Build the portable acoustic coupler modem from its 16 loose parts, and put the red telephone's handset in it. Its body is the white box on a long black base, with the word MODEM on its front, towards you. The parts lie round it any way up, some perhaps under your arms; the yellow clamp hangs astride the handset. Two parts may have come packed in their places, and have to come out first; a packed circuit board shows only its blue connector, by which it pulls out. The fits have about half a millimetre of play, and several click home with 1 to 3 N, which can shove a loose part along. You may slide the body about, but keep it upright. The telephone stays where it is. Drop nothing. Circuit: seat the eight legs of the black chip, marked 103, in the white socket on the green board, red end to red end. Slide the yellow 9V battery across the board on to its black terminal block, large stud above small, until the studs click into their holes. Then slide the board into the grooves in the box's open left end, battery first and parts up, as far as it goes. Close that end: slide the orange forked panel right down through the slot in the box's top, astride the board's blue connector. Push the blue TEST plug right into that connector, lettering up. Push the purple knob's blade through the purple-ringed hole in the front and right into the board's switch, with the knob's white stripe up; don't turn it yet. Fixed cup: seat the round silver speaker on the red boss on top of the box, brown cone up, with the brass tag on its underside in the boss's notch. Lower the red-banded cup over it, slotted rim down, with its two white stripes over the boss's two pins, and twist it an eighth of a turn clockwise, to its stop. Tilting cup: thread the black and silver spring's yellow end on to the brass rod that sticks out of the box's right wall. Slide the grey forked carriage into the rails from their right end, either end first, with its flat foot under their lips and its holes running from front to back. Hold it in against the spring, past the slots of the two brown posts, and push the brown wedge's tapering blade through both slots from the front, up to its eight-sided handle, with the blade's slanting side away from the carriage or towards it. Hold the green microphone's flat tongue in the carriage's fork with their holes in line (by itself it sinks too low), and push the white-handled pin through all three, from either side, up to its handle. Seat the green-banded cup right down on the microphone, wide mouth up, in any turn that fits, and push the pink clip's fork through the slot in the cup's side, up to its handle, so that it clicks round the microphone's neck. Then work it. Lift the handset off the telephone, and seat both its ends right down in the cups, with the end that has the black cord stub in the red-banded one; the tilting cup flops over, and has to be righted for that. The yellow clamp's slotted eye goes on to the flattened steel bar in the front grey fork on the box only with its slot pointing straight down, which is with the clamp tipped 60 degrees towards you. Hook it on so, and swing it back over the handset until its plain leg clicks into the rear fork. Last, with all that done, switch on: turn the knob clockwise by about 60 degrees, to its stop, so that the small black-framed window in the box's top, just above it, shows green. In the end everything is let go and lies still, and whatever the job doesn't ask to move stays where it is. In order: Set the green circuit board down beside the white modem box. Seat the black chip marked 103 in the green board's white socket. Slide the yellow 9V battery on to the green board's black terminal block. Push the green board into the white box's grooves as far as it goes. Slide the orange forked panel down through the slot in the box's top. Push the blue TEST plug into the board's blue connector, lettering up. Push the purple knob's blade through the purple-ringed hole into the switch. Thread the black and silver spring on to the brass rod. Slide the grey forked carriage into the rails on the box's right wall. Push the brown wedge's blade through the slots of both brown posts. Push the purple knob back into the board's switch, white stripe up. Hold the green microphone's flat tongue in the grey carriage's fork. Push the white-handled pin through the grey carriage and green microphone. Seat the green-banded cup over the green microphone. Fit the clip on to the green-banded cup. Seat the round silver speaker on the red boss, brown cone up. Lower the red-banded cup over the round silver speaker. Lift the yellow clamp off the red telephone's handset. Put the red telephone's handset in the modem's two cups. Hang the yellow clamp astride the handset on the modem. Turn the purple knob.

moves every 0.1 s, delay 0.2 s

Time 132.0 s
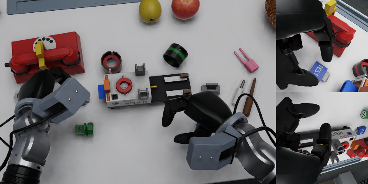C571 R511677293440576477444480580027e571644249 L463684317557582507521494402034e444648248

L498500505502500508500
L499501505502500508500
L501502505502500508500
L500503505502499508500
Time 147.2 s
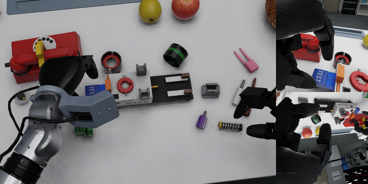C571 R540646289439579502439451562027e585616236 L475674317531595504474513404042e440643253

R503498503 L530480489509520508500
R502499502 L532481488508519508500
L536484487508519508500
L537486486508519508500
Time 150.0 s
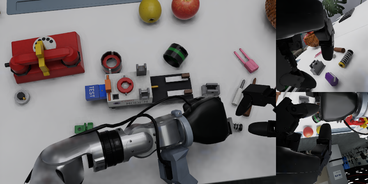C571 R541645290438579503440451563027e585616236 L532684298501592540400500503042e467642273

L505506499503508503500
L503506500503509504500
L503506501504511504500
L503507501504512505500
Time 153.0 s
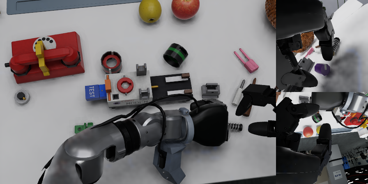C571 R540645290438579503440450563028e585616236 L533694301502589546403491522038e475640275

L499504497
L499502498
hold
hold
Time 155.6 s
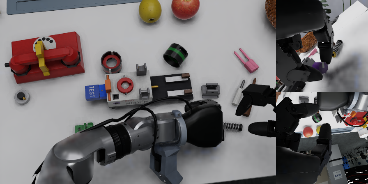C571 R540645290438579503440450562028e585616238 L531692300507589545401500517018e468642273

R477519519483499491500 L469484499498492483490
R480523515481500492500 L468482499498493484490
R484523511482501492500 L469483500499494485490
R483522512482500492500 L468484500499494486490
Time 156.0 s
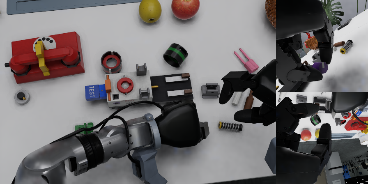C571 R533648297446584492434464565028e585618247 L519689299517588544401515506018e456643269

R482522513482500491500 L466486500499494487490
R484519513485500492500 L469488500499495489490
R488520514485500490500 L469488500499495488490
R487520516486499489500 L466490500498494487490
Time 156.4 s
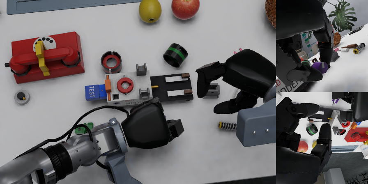C571 R525653301453585475430482569028e581625257 L507685299525586545404528499018e444641262

R486518517487499490500 L465491501498494488490
R487518516488500490500 L470492502498494487490
R489516515489500490500 L474495502498493488490
R489513515490500491500 L476498502498493490490
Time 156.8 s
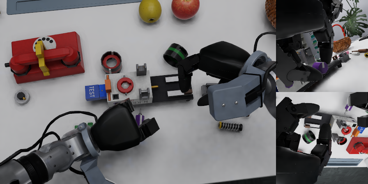C571 R519659306463584459427502569028e574629268 L495682298536582545410543492018e438638257

R492511512492500492500 L480498503499494492490
R496507508496500495500 L484501504499494490490
R500503505500500497500 L487504504498493489490
R500499504 L488506504497493490490
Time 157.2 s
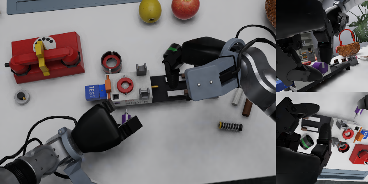C571 R516662309469581451428513568028e569630274 L490682298541578547416552487018e436638255

R499498503 L490504503498494493490
R499498503 L493505504498496495490
R499497503 L495506504499497497490
R499497503 L496507505499497497490
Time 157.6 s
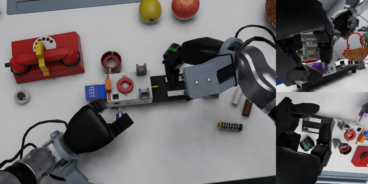C571 R516663309470582451428514568028e568630274 L488683299546574548422560481018e438640254

R499498502 L495505505
L496503503
L496501502
L497500501
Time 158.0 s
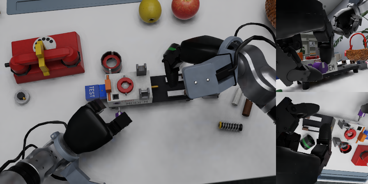C571 R516662310470583452428513568028e568630274 L488685300547573549425562479018e439641254

L497500501
L497500501
L498500501
hold
hold
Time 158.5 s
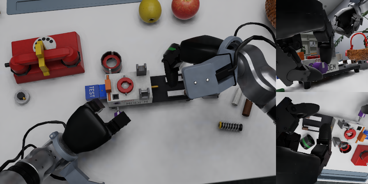C571 R516662310470583452428513568028e568630274 L487685301547573549425562479018e439641255

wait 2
L499501502499500501490
L498502503
L498502503
L500502501
hold
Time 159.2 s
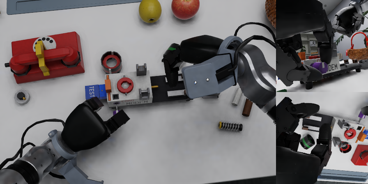C571 R516662310470583452428513568028e568630274 L486685302546574549424561478018e439641255

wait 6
L501500499
L502500498499501500490
L502500499
L501500499
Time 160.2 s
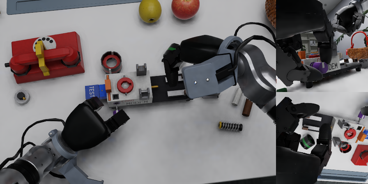C571 R516662310470583452428513568028e568630274 L487685301546574548424562478018e440641255

hold
hold
hold
hold
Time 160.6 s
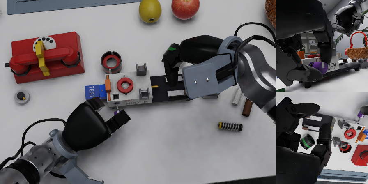C571 R516662310470583452428513568028e568630274 L487685301547575547424561478018e440641255

L499499501
L498499502500499500490
L498499502
L499500502
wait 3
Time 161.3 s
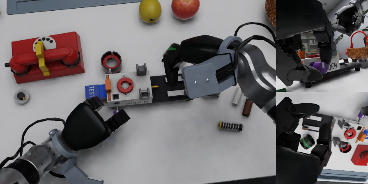C571 R516662310470583452428513568028e568630274 L487685302546575548424561478018e440641255

L499499502501499500490
L499499503
L500499504
L500500504
L500500504
L499500503501500499490
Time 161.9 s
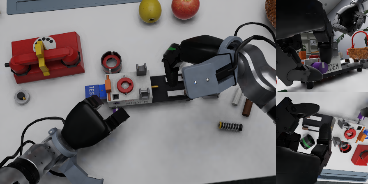C571 R516662310470583452428513568028e568630274 L487685303546575548424561478018e440641256

L499499503
L500499503
L500499502
hold
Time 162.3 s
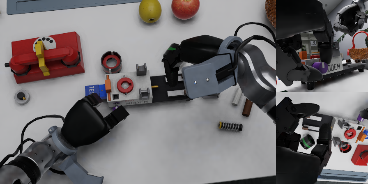C571 R516662310470583452428513568028e568630274 L487685304546574549425562478018e440641257

hold
hold
L500499504501499500509
L499500506
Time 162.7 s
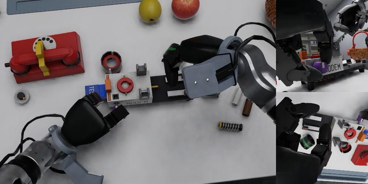C571 R516662310470583452428513568028e568630274 L487685304546574549425562478018e441641257

L499500507501499499500
L499499505
L499499505
L499499505
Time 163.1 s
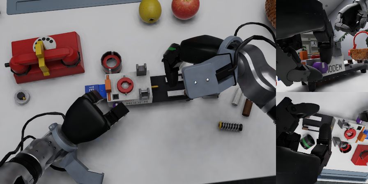C571 R516662310470583452428513568028e568630274 L487685306546573550425563478018e442642258

L498499505501499500500
L499499503
L499499503
L499499503
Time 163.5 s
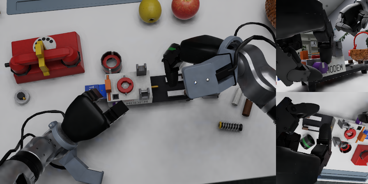C571 R516662310470583452428513568028e568630274 L487685306547573549425563478018e442642258

L499499503
L499499503
L499499503
L499499503
L499499503
L499499502
L499499502
hold
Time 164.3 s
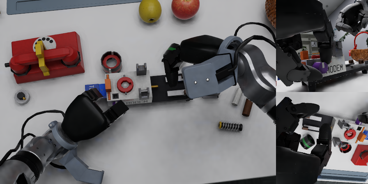C571 R516662310470583452428513568028e568630274 L486685307547573550425563478018e442642259

hold
hold
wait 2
R512507495501505499500 L500499500500500500519
R524514490502510498500 L500499500501500500519
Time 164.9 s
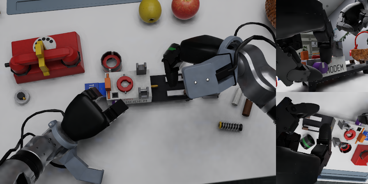C571 R516662310470583452428513568028e569630273 L486685307546573550425563477018e442642259

R532519486503513497500 L501500499501500500514
R521511492503509498500 L503503495499501500510
R521511493504510498500 L503504494498501500508
R526514491504512498500 L502504495498501500506
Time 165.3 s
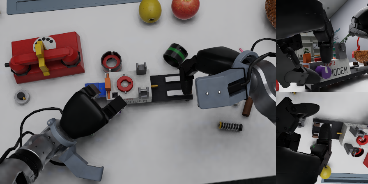C571 R525668307467584458437514577028e574630267 L486684309545572553426563478027e442642259

R532518487504514497500 L501504496498501500506
R531517489505515497500 L497498495499501500505
R531517489506517496500 L492492494499500500505
R525513491505514496500 L493490495500500500505
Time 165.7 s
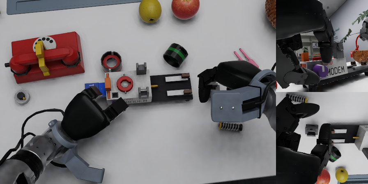C571 R534674304462586467450512586028e578630259 L486684307546572551426563478028e441641258

R521511493505514496500 L490481491497498497505
R520512493505515496500 L485474486494496494505
R520513492503514496500 L485473486493495493505e479485477
R516510494503513496500 L493475483495496492505e484488477
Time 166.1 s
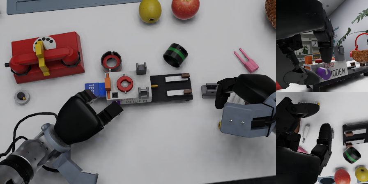C571 R542679302460589479468508594028e581630252 L481680303545575549426562474028e437638254

R512508495503511496500 L496478482496497493505
R510508494502510496500 L495480482497497495500
R508507495501508497500 L498483485497497496500
R506506495501507497500 L498487488498497496500
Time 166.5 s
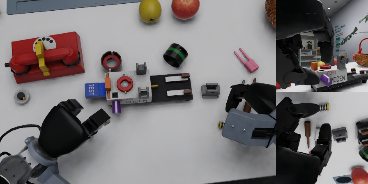C571 R547682301461591489483505598028e581631248 L478673295549575545432565466029e430633246

R506509494501511497500 L499491494499498497500
R505510494502513496500 L500495499
R505511494502514496500 L499497502
R504510495502512496500 L498498501
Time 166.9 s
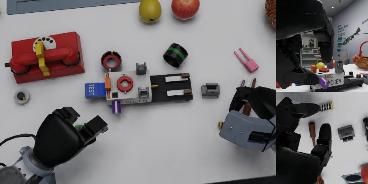C571 R548684301461592495495503600028e580633246 L479671292550574544434566464029e429630243

R503510495502512496500 L498498501
R503510495502512495500 L498498502
R502510494501510496500
R502508493500506497500
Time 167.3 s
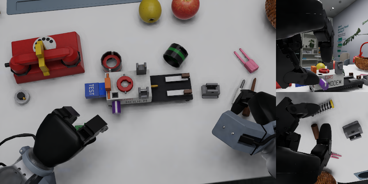C571 R548687302464593505511498599028e578637244 L478670292550574545435567464029e429630243

R501506493499502498500
R501504494
R500503494
R500503494
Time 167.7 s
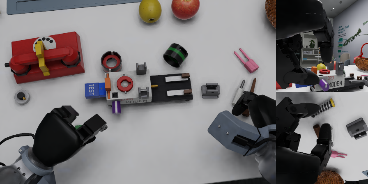C571 R549688302465593509516497599028e576639243 L478670293551574545435567464029e429630243

R500503494
R499502496
R499502497
R500501498
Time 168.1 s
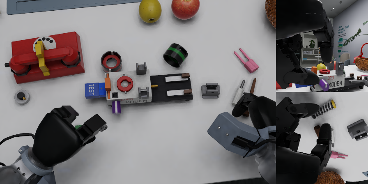C571 R549688301466594508516498599028e576639243 L478670293551574545435567464029e429630243

hold
hold
hold
hold
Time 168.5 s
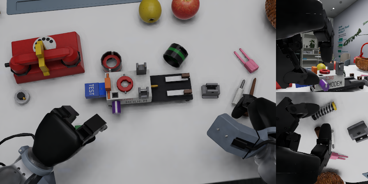C571 R549689301466594507515498599028e576639243 L478670293550574545435567464029e429630243

R499505500
R499509500
R499512500499499499500
R499511501
R499507501
R499506501
R499506502
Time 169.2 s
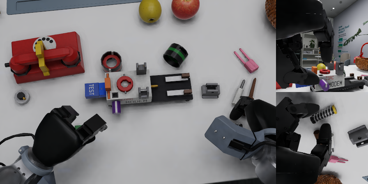C571 R549692301467594506515499599028e575641243 L478670293550574545435567464029e429630243

R498507501
R498508501
R499505501
R499503501
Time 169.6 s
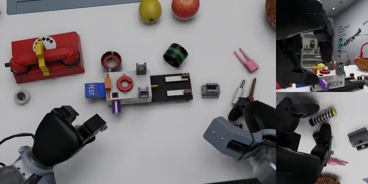C571 R548694301467594506515499599028e574641243 L478670293550574545435567464029e429630243

hold
hold
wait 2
R500500501500500501471
R500500501500500501471
